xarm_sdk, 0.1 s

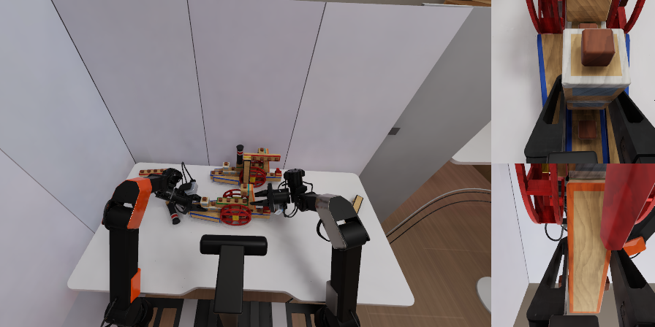R 360 -52 130, -1 97 -24, -100 0 0, 31. L 361 140 63, -2 -87 -50, -100 1 2, 31. Camera -100 -13 808, 70 -1 -72, 3 -100 4
right.set_servo_cartesian([360.0, -52.4, 130.3, 179.1, 76.4, -90.6])
right.set_gripper_position(272)
left.set_servo_cartesian([360.9, 139.9, 63.4, 178.0, -60.1, -88.8])
left.set_gripper_position(275)

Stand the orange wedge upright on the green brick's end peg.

right.set_servo_cartesian([361.1, -55.2, 130.4, 177.5, 76.2, -92.8])
right.set_gripper_position(0)
left.set_servo_cartesian([361.3, 140.9, 62.4, 177.3, -59.7, -88.1])
left.set_gripper_position(391)
